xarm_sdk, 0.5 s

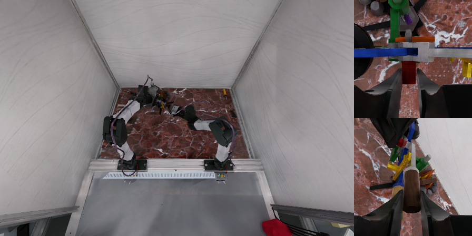R 388 47 179, 54 84 -2, 69 -43 58, 21. L 441 176 151, 63 -36 -69, -53 -85 -3, 16. Camera -178 4 964, 51 -1 -86, 0 -100 1
right.set_servo_cartesian([388.3, 46.6, 178.7, 92.2, -54.5, 145.3])
right.set_gripper_position(201)
left.set_servo_cartesian([441.2, 176.1, 151.4, -177.4, -46.2, -33.7])
left.set_gripper_position(154)

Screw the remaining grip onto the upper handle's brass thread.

right.set_servo_cartesian([387.8, 50.1, 176.3, 106.1, -84.5, 131.1])
right.set_gripper_position(0)
left.set_servo_cartesian([441.1, 176.0, 151.4, -177.4, -46.2, -33.7])
left.set_gripper_position(0)
